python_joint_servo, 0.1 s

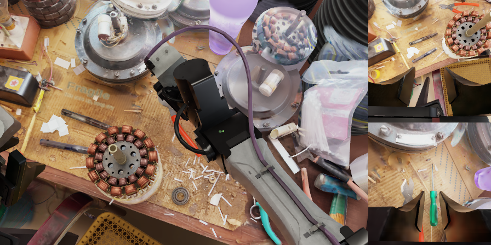R joints 51 150 125 -13 2 -17, 435 106 27, 53 59 -61, 83 -49 26, 29. L joints -47 40 42 -44 -21 -16, 184 279 177, 74 -27 -62, -35 -93 -2, 60. Camera 153 -3 748, 28 11 -95, 35 -94 0
right.servo_j([0.888, 2.623, 2.180, -0.219, 0.040, -0.298])
right.gripper.move(0.029)
left.servo_j([-0.823, 0.695, 0.730, -0.763, -0.368, -0.282])
left.gripper.move(0.060)

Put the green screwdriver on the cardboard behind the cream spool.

right.servo_j([0.879, 2.393, 2.011, -0.265, -0.021, -0.215])
right.gripper.move(0.043)
